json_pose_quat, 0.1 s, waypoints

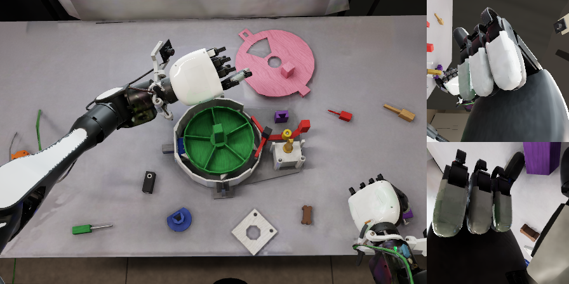R 276 -334 14, 5 -18 -98, -98 -18 -2, 39, tips 32 102 74, 36 41 79, 25 72 2, 41 69 -11, 56 66 -23. L 542 -4 136, 7 -64 -77, 8 -76 64, 74, tips 24 -124 76, 30 -27 86, 11 -76 7, 25 -76 -5, 41 -76 -18. Camera 149 -4 856, 33 4 -94, 1 -100 -3
{"right": {"position": [0.276, -0.334, 0.014], "rotation": [0.052, 0.764, -0.638, 0.075], "gripper": 0.039, "thumb": [0.032, 0.102, 0.074], "index": [0.036, 0.041, 0.079], "middle": [0.025, 0.072, 0.002], "ring": [0.041, 0.069, -0.011], "little": [0.056, 0.066, -0.023]}, "left": {"position": [0.542, -0.004, 0.136], "rotation": [0.340, 0.939, 0.049, 0.019], "gripper": 0.074, "thumb": [0.024, -0.124, 0.076], "index": [0.030, -0.027, 0.086], "middle": [0.011, -0.076, 0.007], "ring": [0.025, -0.076, -0.005], "little": [0.041, -0.076, -0.018]}}

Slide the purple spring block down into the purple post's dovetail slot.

{"right": {"position": [0.276, -0.334, 0.012], "rotation": [0.054, 0.766, -0.637, 0.074], "gripper": 0.040, "index": [0.037, 0.042, 0.079]}, "left": {"rotation": [0.337, 0.940, 0.045, 0.024], "gripper": 0.080, "thumb": [0.025, -0.122, 0.076], "index": [0.030, -0.029, 0.085]}}
